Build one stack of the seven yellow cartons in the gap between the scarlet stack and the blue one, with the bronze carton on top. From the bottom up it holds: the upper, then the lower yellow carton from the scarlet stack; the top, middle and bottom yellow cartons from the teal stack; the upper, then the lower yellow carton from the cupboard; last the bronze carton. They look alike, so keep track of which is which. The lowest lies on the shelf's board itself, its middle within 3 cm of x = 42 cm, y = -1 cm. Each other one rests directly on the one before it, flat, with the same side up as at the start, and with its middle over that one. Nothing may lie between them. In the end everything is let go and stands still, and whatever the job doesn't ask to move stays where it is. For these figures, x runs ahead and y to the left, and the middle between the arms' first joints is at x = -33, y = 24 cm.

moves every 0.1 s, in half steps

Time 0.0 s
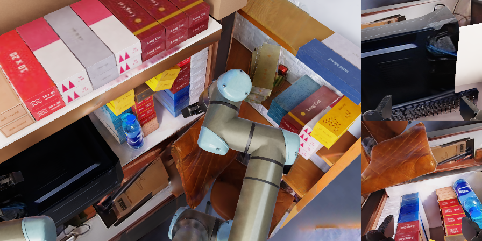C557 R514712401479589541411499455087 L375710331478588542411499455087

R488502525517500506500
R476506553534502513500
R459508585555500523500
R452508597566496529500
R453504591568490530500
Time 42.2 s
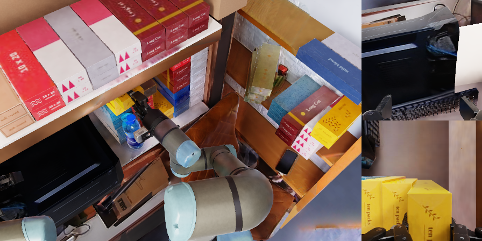C557 R453715418433500574500400500046 L375710331478588542411499455087

hold
hold
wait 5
R509492488
R519486477
R518486481
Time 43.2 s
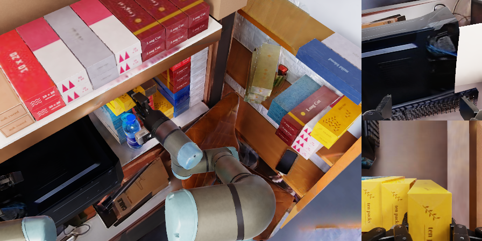C557 R455714415433500574500400500046 L375710331478588542411499455087

R508494495
hold
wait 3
R515496489500504500490
R530494477500510500490
R557490457498520499490
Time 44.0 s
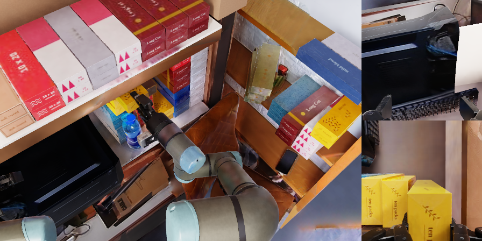C557 R459713412436500577500400500046 L375710331478588542411499455087

R571488448498524499490
R584484438497528497490
R585484438497530497490
R585482440493532495490
R583484446489530494490
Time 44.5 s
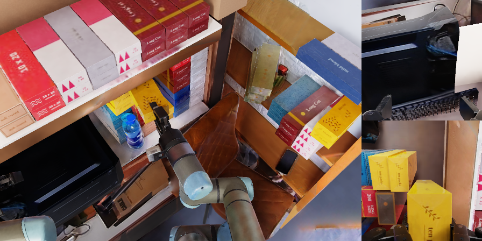C557 R476709400453504588498400504046 L375710331478588542411499455087

R583478450482530491490
R584474455476530491490
R580472470470528489490
R578478487466524489490
R571492505463516490490
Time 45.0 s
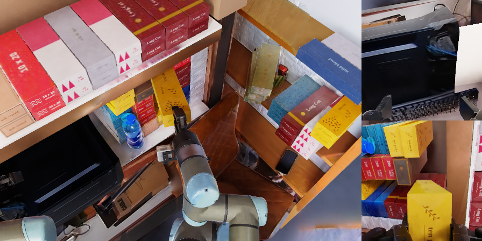C557 R497705392477529593493404528046 L375710331478588542411499455087

R565502514463510490490
R562528523461496490490
R560546527461486490490
R555560530473474492490
R546566526481468493490
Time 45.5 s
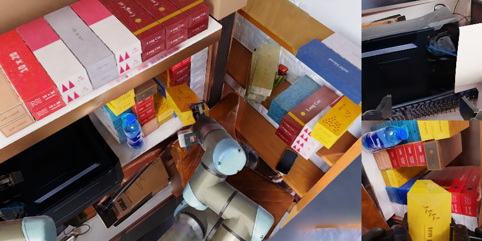C557 R509712397475555580484416552046 L375710331478588542411499455087

R541566522494464498490
R538564519498462499490
R537564516507464503490
R534566511511464506490
R528554506512472509490
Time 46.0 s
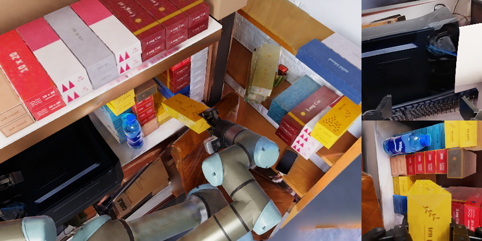C557 R519729401451554569469416543046 L375710331478588542411499455087

R523542502510478508490
R511522500505490504490
R504510500
hold
hold
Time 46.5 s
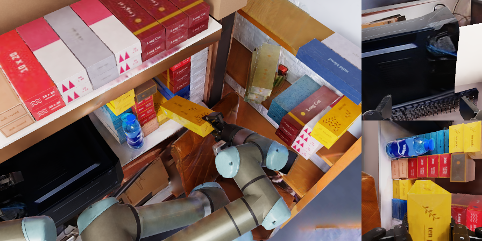C557 R521733401445550567468413539046 L375710331478588542411499455087

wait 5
R493504508
R487506517
R477508528
R475508531
R467506537
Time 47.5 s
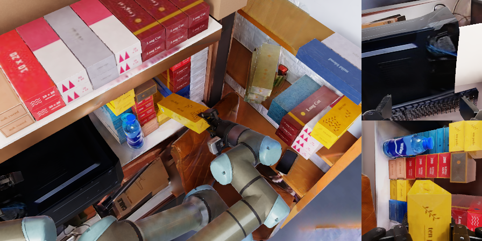C557 R517734406445550567468413538046 L375710331478588542411499455087

R466504538
R465502540
R469504537
R480514531
R488524525
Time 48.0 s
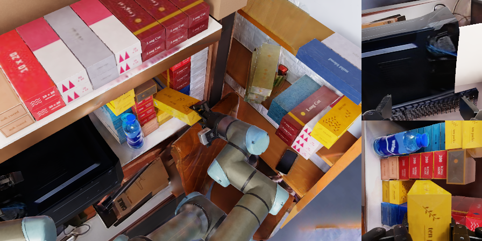C557 R510736414445550567468413538046 L375710331478588542411499455087

R495538519501500503490
R492544516
R489552513
R488556515502500501490
R479556526505500504490
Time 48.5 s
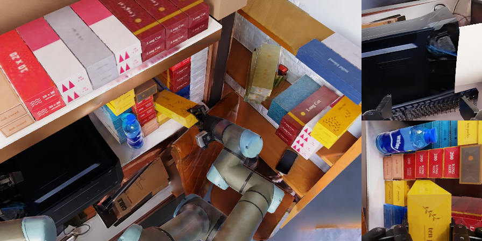C557 R508745418444549567469413537046 L375710331478588542411499455087

R471550538508500507490
R459542546509500510490
R457538550511500511490
R455536556511500511490
R452536559513500511490
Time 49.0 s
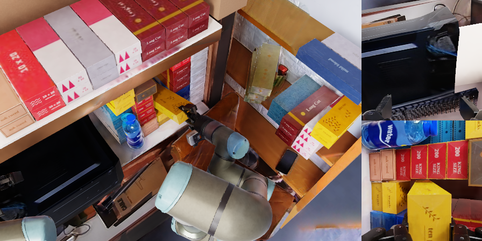C557 R498756430441537571476407529046 L375710331478588542411499455087

R445538567515500512490
R440544573516500515490
R438552579518500515490
R438558579518500515490
R437560577516500515490
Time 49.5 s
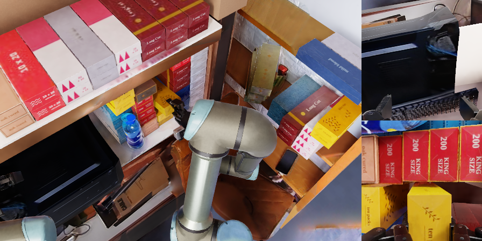C557 R484766447437520575487402515046 L375710331478588542411499455087

R438558573516500515490
R449546560513502511490
R463536548510502508490
R479512528500500500528
R487498517495500496528
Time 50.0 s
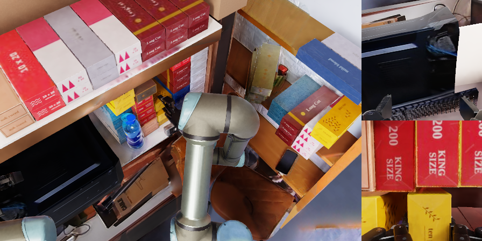C557 R475775458436510576494401508046 L375710331478588542411499455087

R495488509489500489528
R495490507486500486520
R495502507474500477508
R495514509466500470500
R495522507463500469500
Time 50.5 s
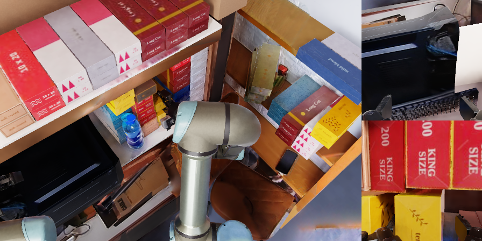C557 R473775459440536572477407528074 L375710331478588542411499455087

R495522507466500470500
R507514492479500481500
R519504479491500490500
R532502465
R536500462
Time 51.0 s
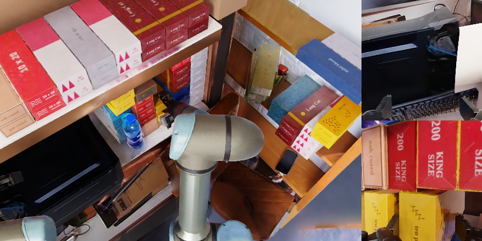C557 R475777456445551566467414539074 L375710331478588542411499455087

R526500476
R512498492
hold
hold
R501440498505500504500
R500378494514500509500
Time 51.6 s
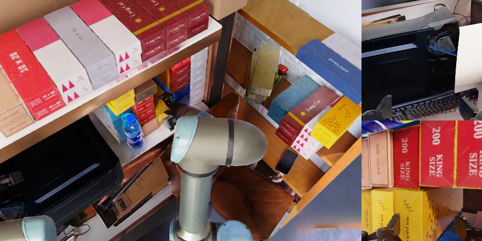C557 R478771453444549567469413537074 L375710331478588542411499455087

R498344489518502515500
R495358485518502515500
R482412480513502511500
R472454479509500505500
R466490476505500504500
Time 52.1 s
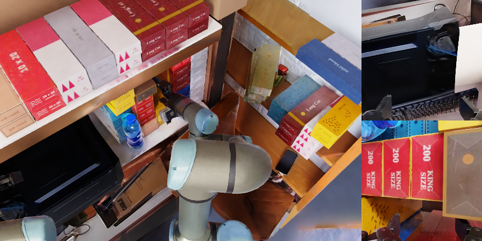C557 R474748449441536572477407527074 L375710331478588542411499455087

R470490478
R492488469503500503500
R514484463503500503500
R537482452505500504500
R543482450
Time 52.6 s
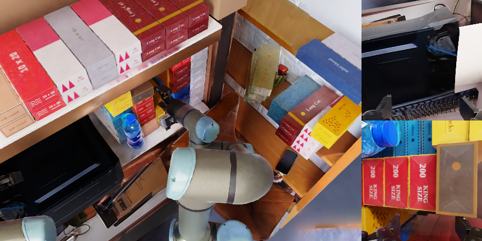C557 R475745440439532573480405525074 L375710331478588542411499455087

R515476450504500501507
R483470455502500501507
R449454442500500500506
R438442427
R428432415500496500500
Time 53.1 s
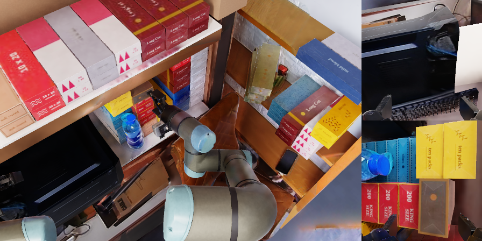C557 R468735426439531573480405524080 L375710331478588542411499455087

R430432414
R443444429
R457456445500498500500
R480480475
R493490489
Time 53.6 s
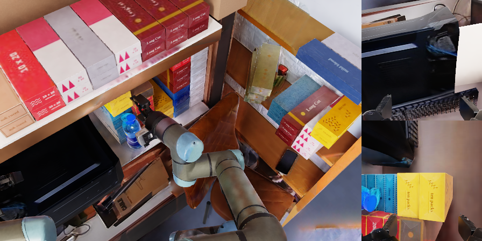C557 R458725413437531571479405523080 L375710331478588542411499455087

hold
hold
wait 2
R480508503500504500500
R460516504500506500500
R439522513500508500500
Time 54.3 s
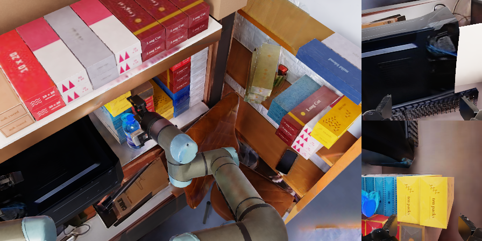C557 R455726414439531573480405524080 L375710331478588542411499455087

R440522522500506500500
R441520544
R444516558
R465516542
R485518516
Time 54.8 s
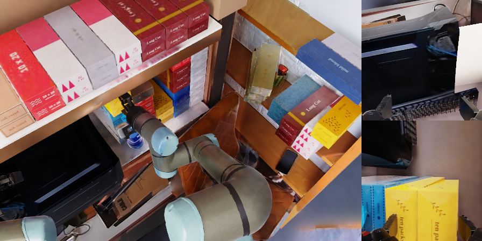C557 R442731423441531574480405524080 L375710331478588542411499455087

R505512491
R512506485
R521504474
R527504468
R525504469
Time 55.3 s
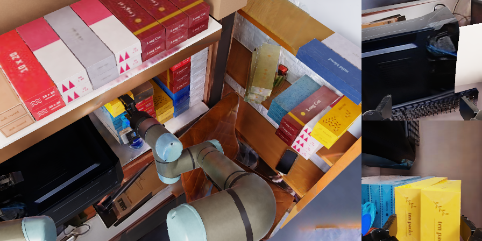C557 R445732419440531574480405524080 L375710331478588542411499455087

R520504476
R508490490506500507500
R500476500515500512500
R483470521528500523486
R471474536536500529486
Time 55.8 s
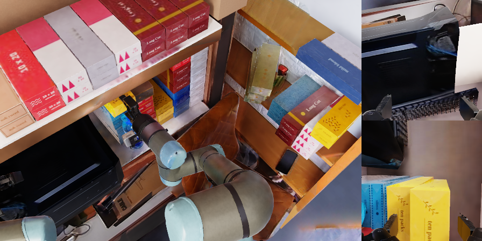C557 R446727418438516577490401512073 L375710331478588542411499455087

R476486529528500523460
R489492511515500512460
R501496498503500503460
R500500496503500503460
R501498496501500503460
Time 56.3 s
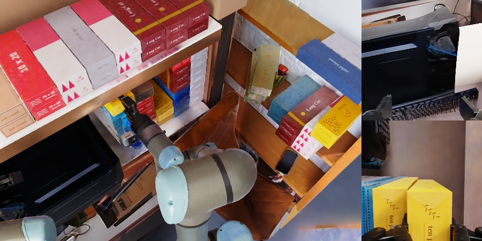C557 R444726421438503578498400502046 L375710331478588542411499455087

R502498494502500501460
R509480486500500500460
R517462477
R516466480
R507486492
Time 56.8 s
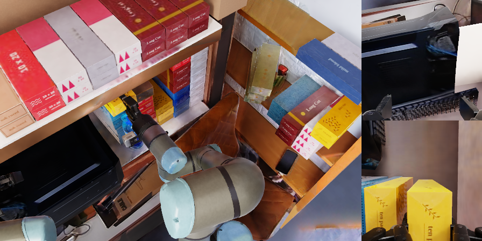C557 R447721417438502578499400502046 L375710331478588542411499455087

hold
hold
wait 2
R522486487497504497490
R543476476493506495490
R578456457488512491490
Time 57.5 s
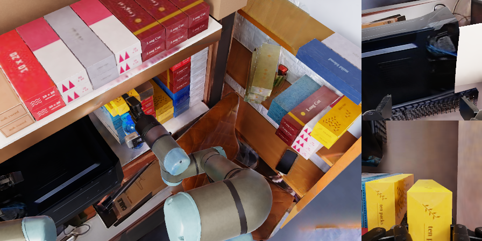C557 R452719415440506580497400505046 L375710331478588542411499455087

R596450449485514488490
R613446440483518487490
R613450440482520487490
R612454442481522488490
R609452443483524489490
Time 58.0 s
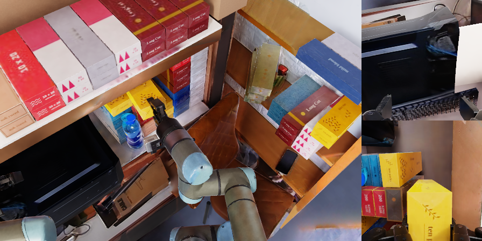C557 R477708402454524586489403521046 L375710331478588542411499455087

R606450451482526491490
R604450456480528490490
R587462473481522493490
R574476485481518493490
R560502499479510492490
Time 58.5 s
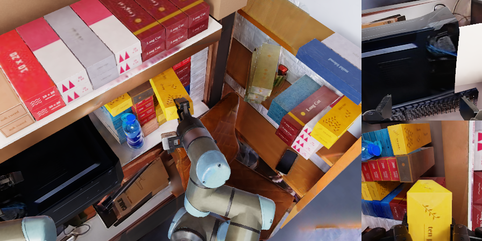C557 R498700395472540587488408538046 L375710331478588542411499455087

R558518505478504491490
R561554519476490491490
R567574526476480491490
R562592528483470494490
R553592524491466496490
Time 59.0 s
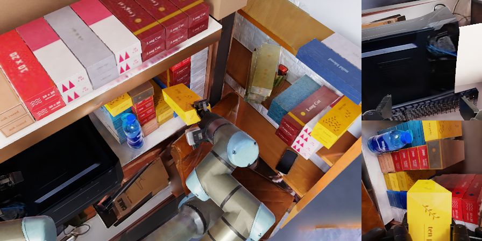C557 R512715399465557575477418551046 L375710331478588542411499455087

R546594520502462501490
R543596516507460505490
R534580511511468506490
R525562507510476508490
R512530502505488504490
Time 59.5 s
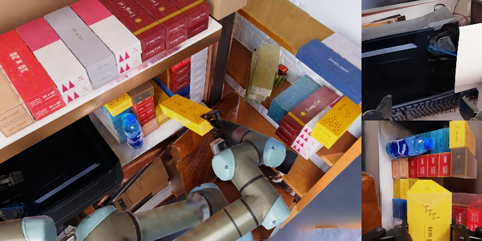C557 R520733402445552566468414540046 L375710331478588542411499455087

R506512500
hold
hold
hold
hold
R493502508
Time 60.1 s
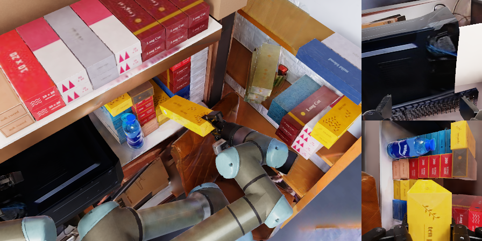C557 R521733402445551566467414539046 L375710331478588542411499455087

R486504514
R476506523
R474508529
R470506534
R470504534
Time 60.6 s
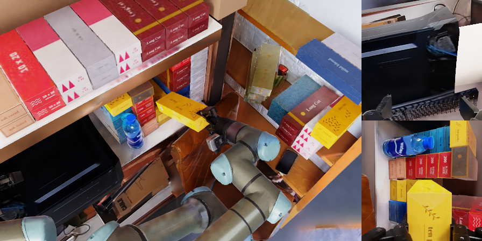C557 R516734408445551566467414539046 L375710331478588542411499455087

R467502537
R465506540
R459512546501500503490
R457516550503500503490
R454524553506500507490
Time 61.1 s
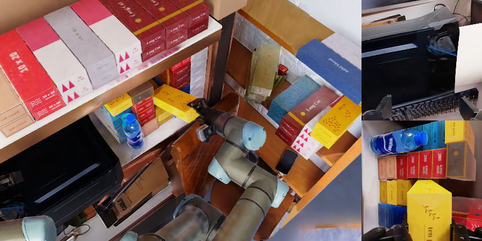C557 R508736417444550566468413538046 L375710331478588542411499455087

R456528554510500508490
R454534553511500511490
R454536553511500511490
R453540555511500511490
R453540555513500511490
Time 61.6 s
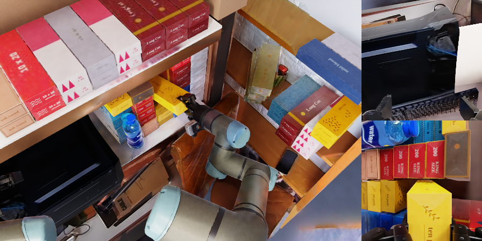C557 R497744432441538571475408529046 L375710331478588542411499455087

R452542559514500514490
R449542560514500514490
R445550567514500514490
R439554571517500513490
R437558575516500515490
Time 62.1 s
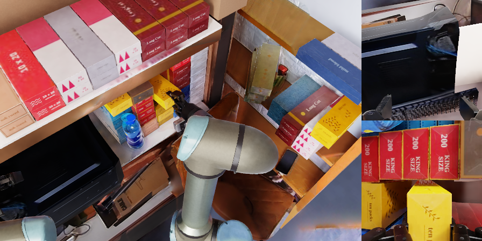C557 R485755447438523575485403517046 L375710331478588542411499455087

R437558570516500515490
R448546557513500511490
R460536545510500508490
R477512526502500501528
R486498514497500497528
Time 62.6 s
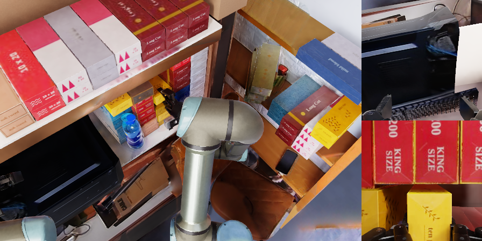C557 R475763458436513576492401510049 L375710331478588542411499455087

R492486505490500492528
R493486506489500489520
R493500506477500481508
R492514505468500473500
R490522503463498469500
